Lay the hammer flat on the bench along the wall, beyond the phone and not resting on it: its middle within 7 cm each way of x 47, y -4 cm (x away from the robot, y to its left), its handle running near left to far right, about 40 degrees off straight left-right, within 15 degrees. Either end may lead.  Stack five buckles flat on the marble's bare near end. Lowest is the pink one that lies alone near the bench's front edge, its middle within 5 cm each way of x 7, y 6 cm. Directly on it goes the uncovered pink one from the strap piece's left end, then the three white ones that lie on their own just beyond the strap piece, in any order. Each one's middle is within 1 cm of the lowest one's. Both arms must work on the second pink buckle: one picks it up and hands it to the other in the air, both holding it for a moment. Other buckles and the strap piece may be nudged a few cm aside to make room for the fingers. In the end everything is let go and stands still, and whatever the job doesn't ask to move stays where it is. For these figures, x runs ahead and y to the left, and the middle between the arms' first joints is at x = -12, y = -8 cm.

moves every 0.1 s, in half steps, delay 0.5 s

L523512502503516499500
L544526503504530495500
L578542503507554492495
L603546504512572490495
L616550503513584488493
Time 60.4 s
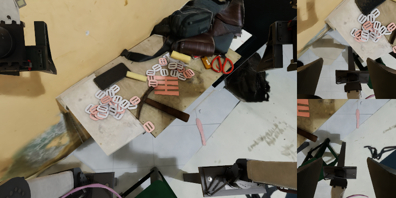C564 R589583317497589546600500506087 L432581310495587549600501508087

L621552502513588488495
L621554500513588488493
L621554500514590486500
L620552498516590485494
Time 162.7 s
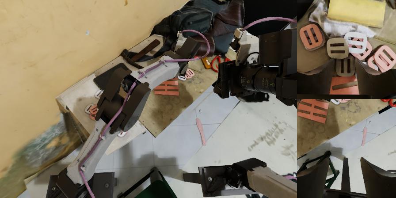C564 R566608316487578561597498523061 L537653368513572569598501481036

L499514497
L499514497
L499512497
L499514497
L499514497
L501514496
L500512496
L499512497
L499514497
L499512497
L499514497
L499512497
L499512497
L499512497
L499512497
L500512496
L500512496
L499512497
L499512497
L499512497
L500512496
L498512495
L497512497
L497512497
L499492497500500500490
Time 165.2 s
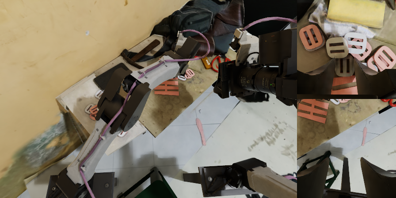C564 R566608316487578561597498523061 L538653368513571569598501481036

L501472498503500497490
L501462492506500496490
L500454487507500494490
L499438480509500493490
L498422476510500491490
L492402469510502491490
L485384465512504492490
L459386438512508490490
L433400409512514492490
L416422386508520495490
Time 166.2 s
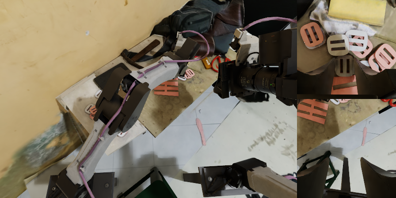C564 R566608316487578561597498523061 L536653366512572569598501481036

L411436382506522496490
L412446380506524496490
L411450382506524496490
L407452382506524496490
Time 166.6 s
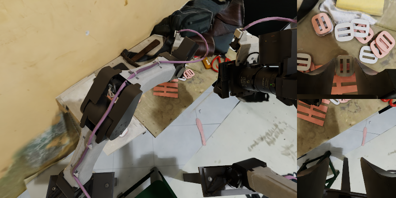C564 R566608316487578561597498523061 L529644356515570570598500479036

L406456384508524495490
L408464385508524495490
L410474386508524495490
L409492383506522496490
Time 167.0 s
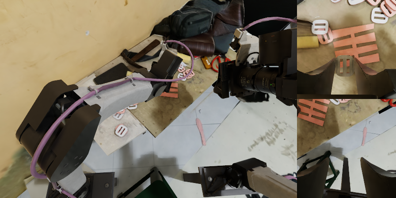C564 R566608316487578561597498523061 L514639335521571568595501470036

L408508381505522498490
L423514397503520499490
L440516414505518498490
L471526451505516498490
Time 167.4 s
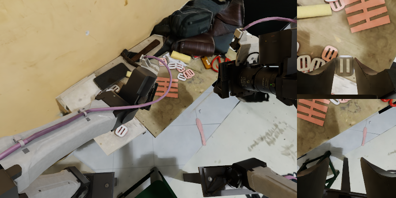C564 R566608316487578561597498523061 L497635316528569567592501461036

L490542475503514497490
L502546490501512498490
L502548490501512498490
L501538492501510498490
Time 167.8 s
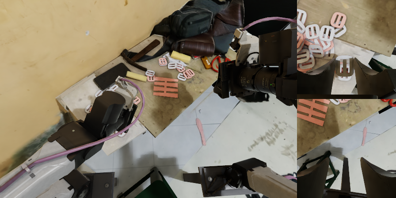C564 R566608316487578561597498523061 L482636298532569565589501455036

L499532491501510498490
L501518492501508498490
L501510492501506496490
L502502494503504497490
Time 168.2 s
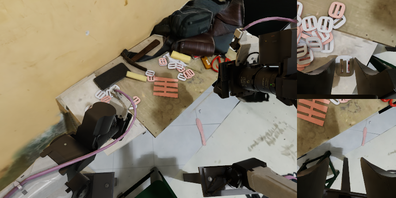C564 R566608316487578561597498523061 L481643296535568564587501451036

L500502496503504497490
L500502496503504497490
L500502496503504497490
L500502496503504497490
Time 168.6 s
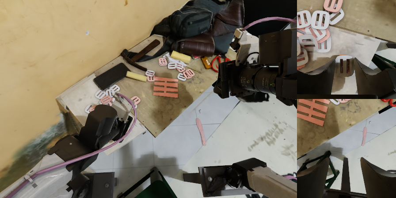C564 R566608316487578561597498523061 L481646295536569563586501450036

L500502496503504497490
L501500496503504497490
L503496499
hold
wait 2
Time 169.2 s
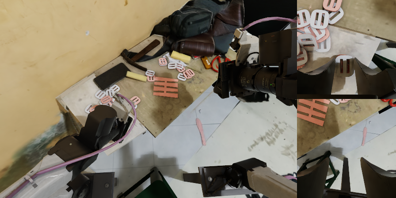C564 R566608316487578561597498523061 L481647295536569562586501449036

L500500500
L502502501
L503504499
L501504498497502501490
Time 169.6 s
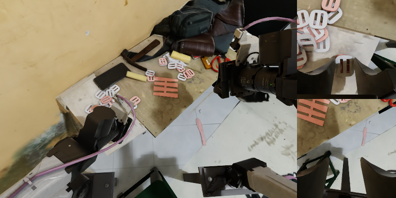C564 R566608316487578561597498523061 L481647295538568562585500448036

L500510496
L500516494492502504490
L498516493492502504490
L498518495492500505490
L496518494492500505490
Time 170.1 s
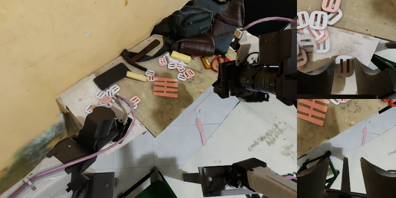C564 R566608316487578561597498523061 L481647295538568563585500448036

L498514495494500504490
L498514495494500504490
L496520492492500505490
L500500500500500500490
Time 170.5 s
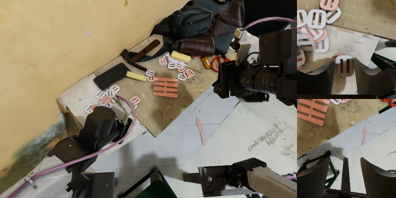C564 R566608316487578561597498523061 L481648294538569561585500447036

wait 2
L499506497
L499506497497500501514
L499506497497500501510
L499506497497500501508
L499506497
L499506497
L499506497
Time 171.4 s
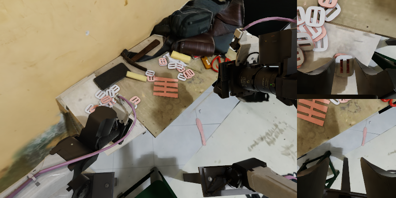C564 R566608316487578561597498523061 L481649294538570560585500447042

hold
hold
hold
hold
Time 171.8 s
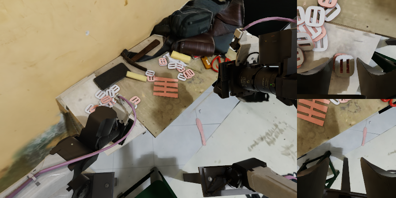C564 R566608316487578561597498523061 L481650294538571560585500447046

L502484505506500496511
L507468511514500492511
L510446514522500487507
L509434516527500484500
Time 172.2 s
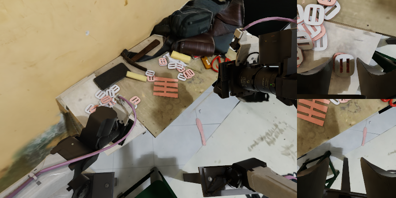C564 R566608316487578561597498523061 L481650294537571559585500447046

L505432508511500493500
L498438499494500504500
L500412500481500512509
L502384505477500515509
